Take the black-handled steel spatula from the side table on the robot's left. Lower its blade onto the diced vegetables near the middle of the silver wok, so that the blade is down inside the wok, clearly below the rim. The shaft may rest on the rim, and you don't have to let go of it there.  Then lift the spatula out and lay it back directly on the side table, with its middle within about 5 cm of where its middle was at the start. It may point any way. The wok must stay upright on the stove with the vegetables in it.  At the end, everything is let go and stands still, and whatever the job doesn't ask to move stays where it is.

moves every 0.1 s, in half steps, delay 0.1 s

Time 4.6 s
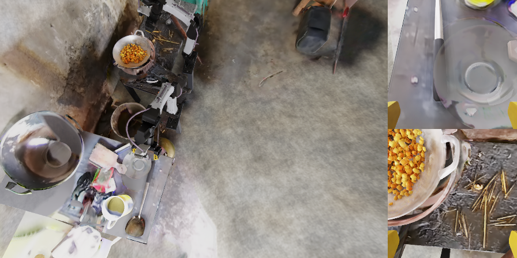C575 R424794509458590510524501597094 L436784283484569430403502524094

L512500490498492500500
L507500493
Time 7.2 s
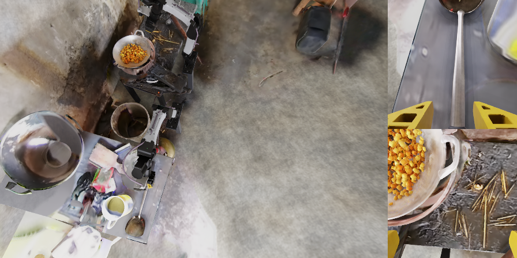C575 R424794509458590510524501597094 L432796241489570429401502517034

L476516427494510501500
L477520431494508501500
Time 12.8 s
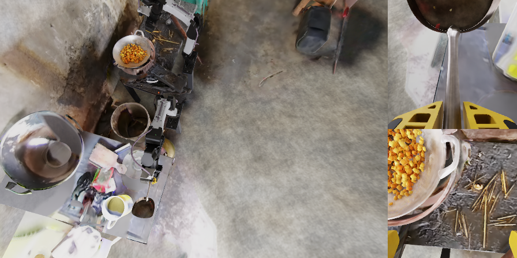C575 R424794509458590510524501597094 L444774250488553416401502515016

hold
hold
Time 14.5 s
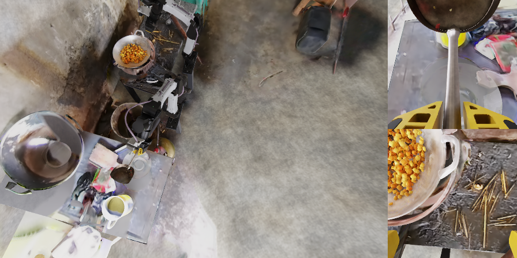C575 R424794509458590510524501597094 L424769289463548421410501543016

L461514575506524497490
L461514575506526497490
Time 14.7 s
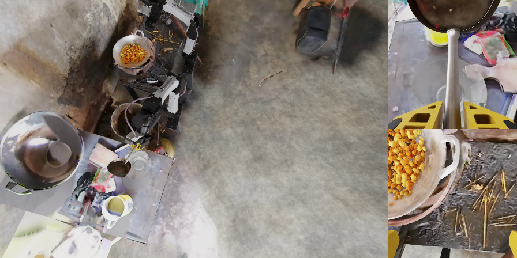C575 R424794509458590510524501597094 L421769296457548424413501549016

L463512574506528497490
L465514572504528497490
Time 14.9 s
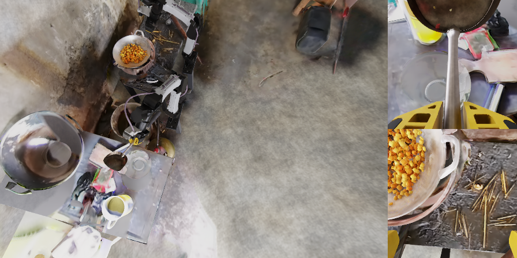C575 R424794509458590510524501597094 L418768302452548427417501555016

L463512574504530497490
L464514576505532495490
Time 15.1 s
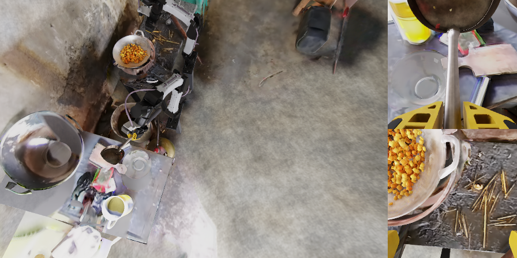C575 R424794509458590510524501597094 L415768309446547430421501561016

L464514576505534495490
L462514577505536495490
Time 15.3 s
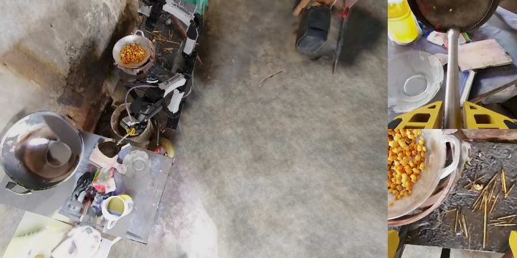C575 R424794509458590510524501597094 L413767315441547435426501568016

L460514579503538495490
L462516577503538495490
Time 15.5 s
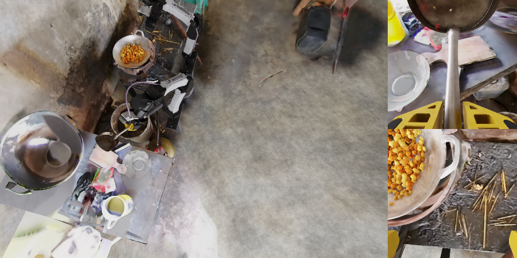C575 R424794509458590510524501597094 L410767322435547440433501574016

L464516578503538493490
L464518580504540491490
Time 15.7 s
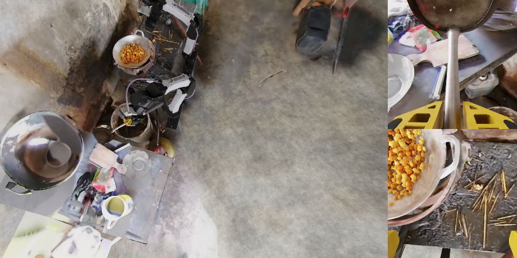C575 R424794509458590510524501597094 L407767328429546447440501580016

L467516571502536491490
L469514571503538493490
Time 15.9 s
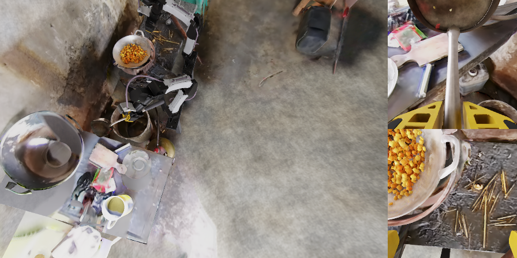C575 R424794509458590510524501597094 L405767335425548455449501586016

L470510577501540494490
L473512570501536494490
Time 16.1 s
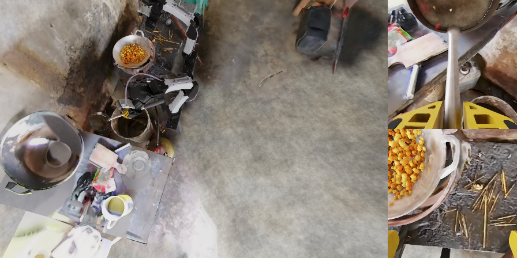C575 R424794509458590510524501597094 L403767340421548462457501590016

L473512574500540492490
L474512578502540491490
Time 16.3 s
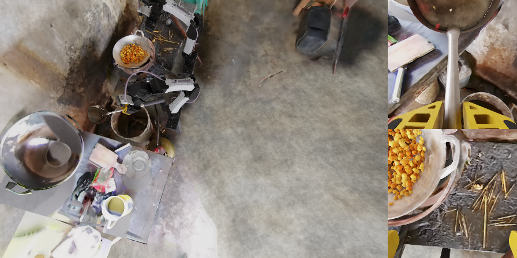C575 R424794509458590510524501597094 L401767346418548469466501594016

L477510570500536492490
L480506575501538494490
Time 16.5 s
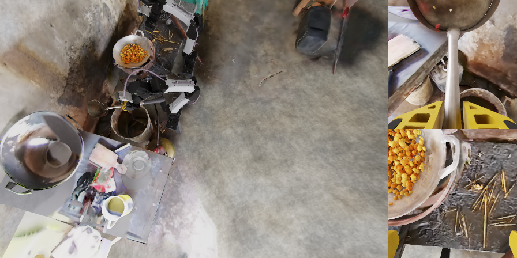C575 R424794509458590510524501597094 L399768353416549478476501597016

L481506581500540492490
L483504570499538492490
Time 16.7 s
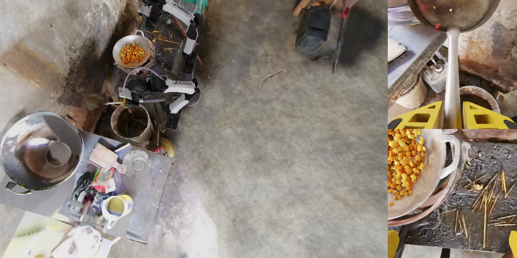C575 R424794509458590510524501597094 L398769359415550486485501599016

L486500574499538494490
L487498582499540494490
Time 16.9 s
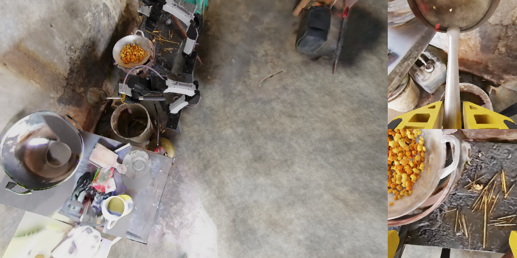C575 R424794509458590510524501597094 L398768364414550494494501600016

L486502576499538494490
L486504576499538492490
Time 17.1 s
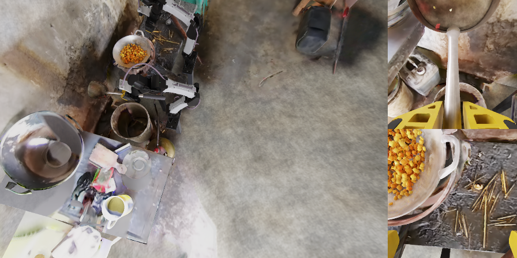C575 R424794509458590510524501597094 L398768371414551503504501600016

L489506581499540492490
L492504577499536492490
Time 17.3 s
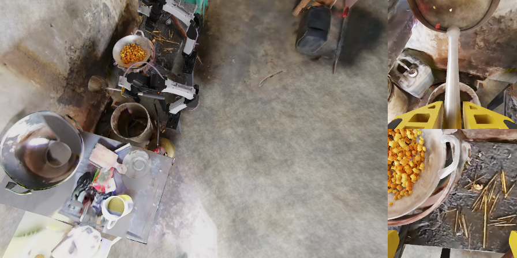C575 R424794509458590510524501597094 L397769377415552511513501599016

L495506580497538493490
L498508584496538491490
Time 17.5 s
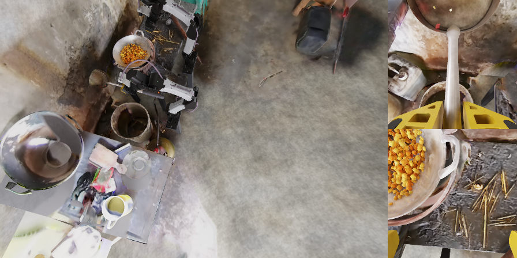C575 R424794509458590510524501597094 L397769383417553518523501597016

L499508578496536491490
L501510579496536491490
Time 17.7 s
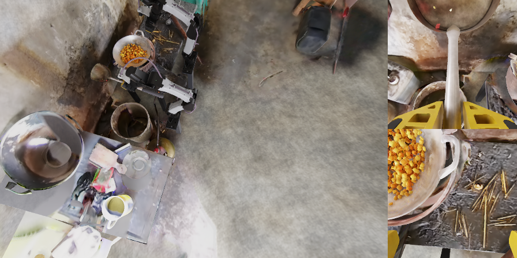C575 R424794509458590510524501597094 L397770389421555526532501595016

L504514585494538491490
L506512582494536491490
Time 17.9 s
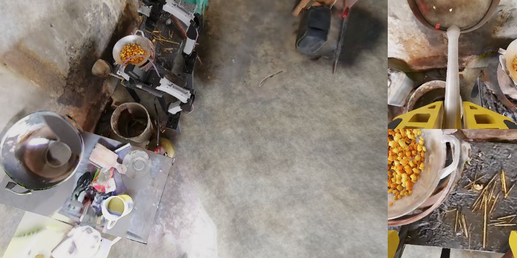C575 R424794509458590510524501597094 L397772396425558532540501591016

L508514582494536491490
L510518586494536489490
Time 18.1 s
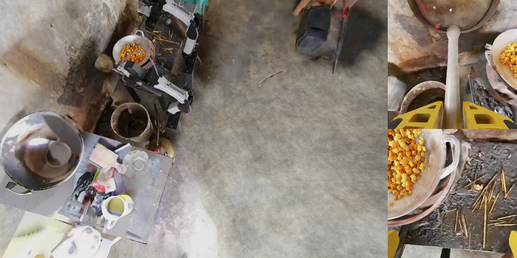C575 R424794509458590510524501597094 L398773402429559538548501588016

L510522586492536489490
L511526588491534487490
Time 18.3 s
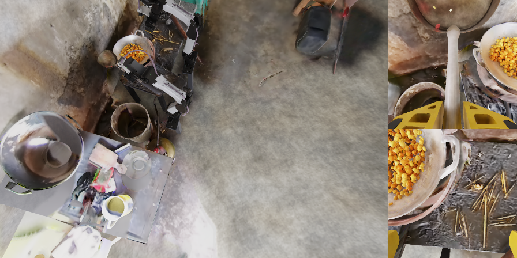C575 R424794509458590510524501597094 L399775409435562543556501583016

L512530585490534488490
L512532583490532488490
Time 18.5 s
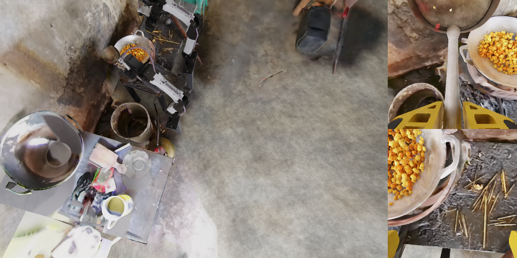C575 R424794509458590510524501597094 L400777416440565547563501578016

L511540581487530486490
L509544582485528487490
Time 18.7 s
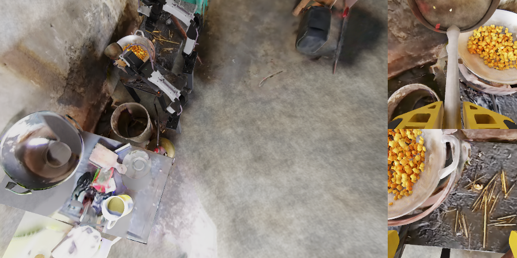C575 R424794509458590510524501597094 L401780422446568550569501573016

L509546580485526487490
L504552575483524487490
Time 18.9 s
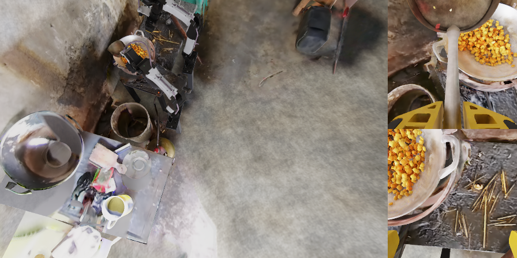C575 R424794509458590510524501597094 L402784428452572551574501568016

L499554571483520487490
L497556568481518487490
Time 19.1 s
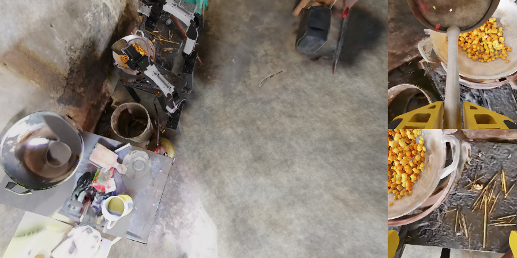C575 R424794509458590510524501597094 L403789434458576550577501564016

L494562564481516485490
L492566563479514486490
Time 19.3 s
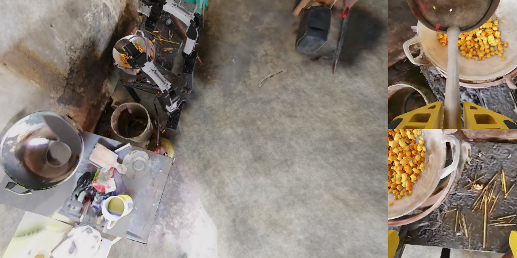C575 R424794509458590510524501597094 L403793439463579548580501560016

L491566559479514486490
L488572553477512486490
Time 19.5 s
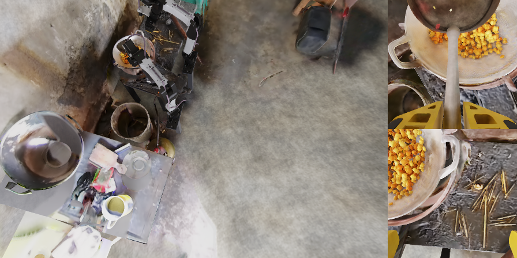C575 R424794509458590510524501597094 L402799444468583545582500558016

L487574547477510486490
L488572543477508486490
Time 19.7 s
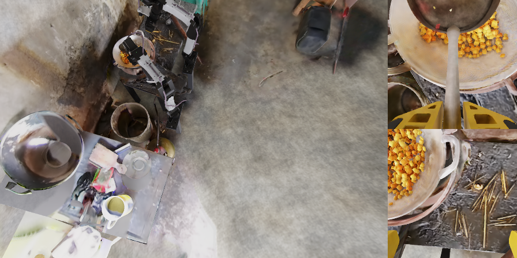C575 R424794509458590510524501597094 L402804448472587541583500556016

L491554530482508489490
L492548522484506493490
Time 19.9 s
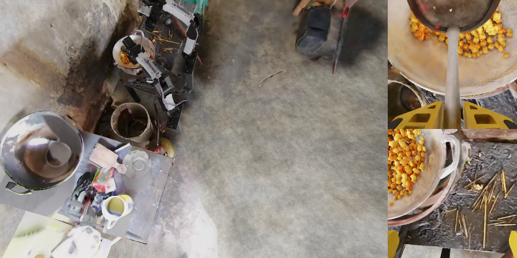C575 R424794509458590510524501597094 L401810450476590536583500555016

L492542514489504494490
L492542514489504496490
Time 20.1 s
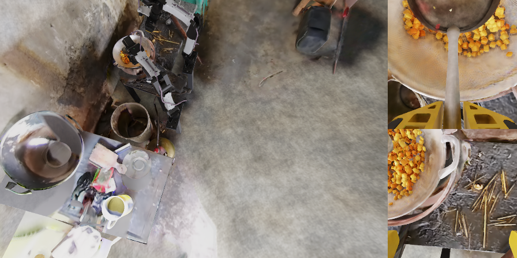C575 R424794509458590510524501597094 L401812451477591535584500555016

L492544514489504494490
L494544511489504494490
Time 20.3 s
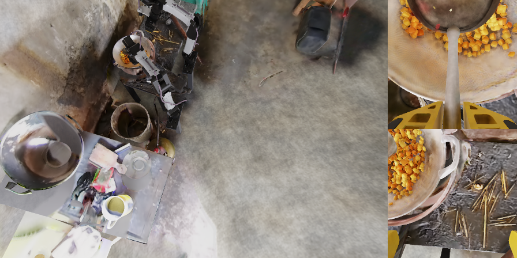C575 R424794509458590510524501597094 L401813451477591534584501555016

L494544509489504494490
L494540509491504496490
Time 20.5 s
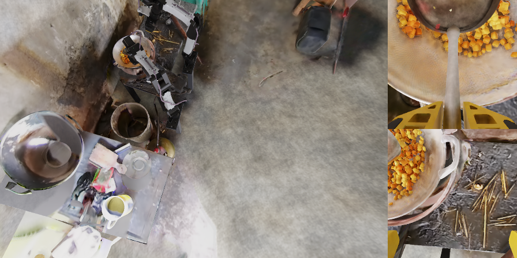C575 R424794509458590510524501597094 L401815452478592532584501555016

L496540509491504496490
L497544507489504494490
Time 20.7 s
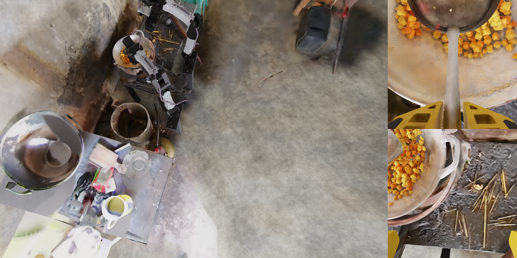C575 R424794509458590510524501597094 L400816453478592533584501555016

L499548504486504492490
L499544504488504492490
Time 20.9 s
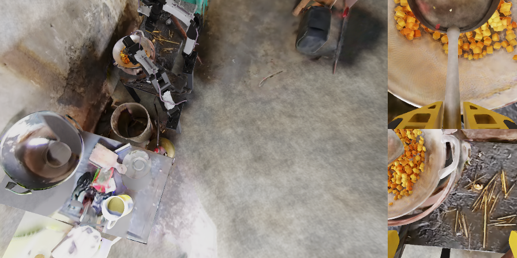C575 R424794509458590510524501597094 L400817453479592531584501554016

L498538502491504494490
L500532502491504496490
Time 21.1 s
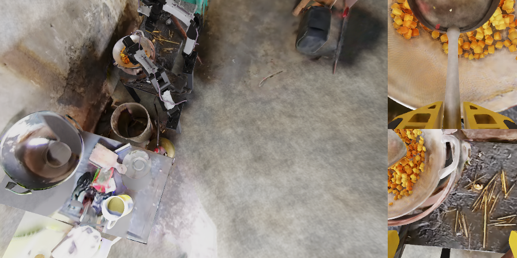C575 R424794509458590510524501597094 L400818453479593531584501554016

L500530502491504496490
L500530502491504496490
L498530500493504495490
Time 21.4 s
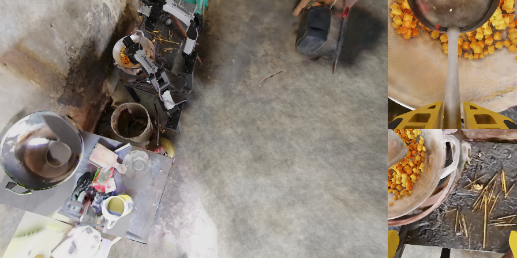C575 R424794509458590510524501597094 L400818453479593530584501554016

L500526500493504495490
L500516500495502497490
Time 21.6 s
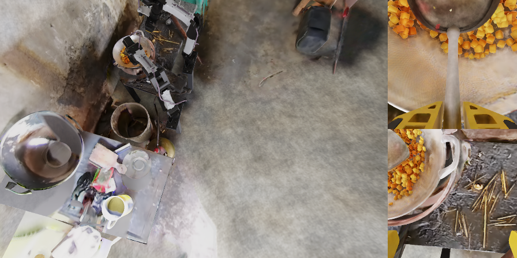C575 R424794509458590510524501597094 L400820453480594529584501553016

L500512498
L500510498
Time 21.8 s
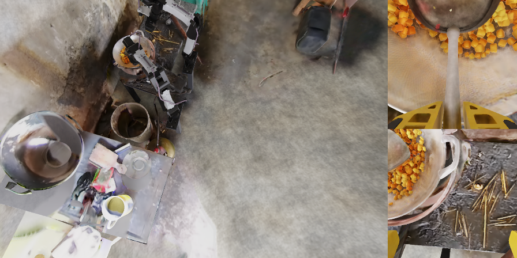C575 R424794509458590510524501597094 L400820453480594529585501553016

L500510500
L500508500
L500508498
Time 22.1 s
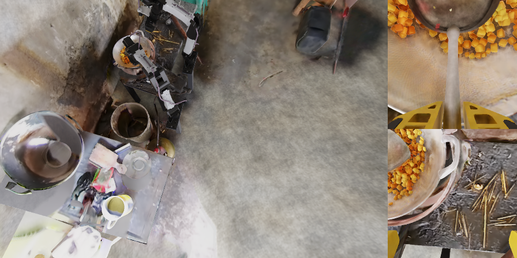C575 R424794509458590510524501597094 L400821453480594528585502553016

L500506498
L500504498
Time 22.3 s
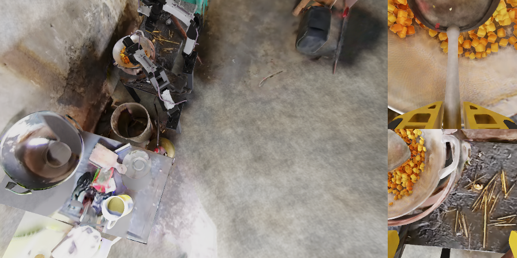C575 R424794509458590510524501597094 L400821453481594528585502553016

L500504498
hold
hold
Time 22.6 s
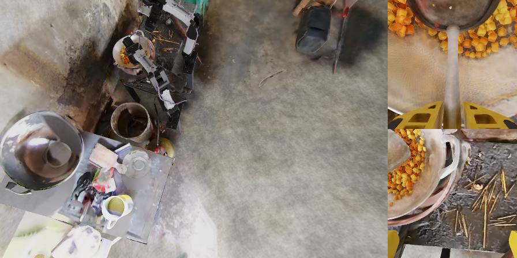C575 R424794509458590510524501597094 L400821453481594528585502553016

hold
L501470485514498508490
L503438471528496517490
L502406447535492524490
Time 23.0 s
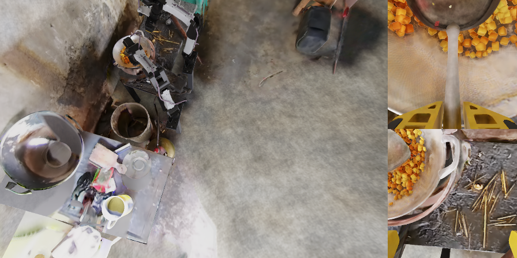C575 R424794509458590510524501597094 L400822453479593530585502553016

L498370423542486527490
L487350413542480531490
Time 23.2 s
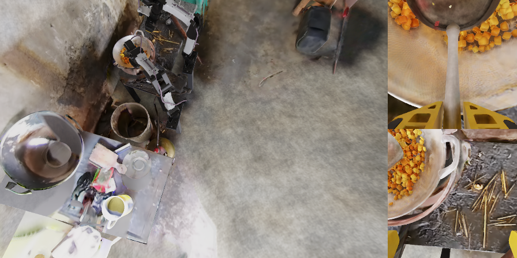C575 R424794509458590510524501597094 L400817447474590535583502556016

L489354409540480529490
L490372406533478526490
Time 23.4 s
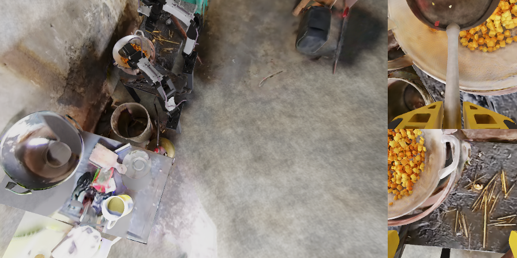C575 R424794509458590510524501597094 L398806439465584541579503561016

L491386402531476523490
L492394396526474521490
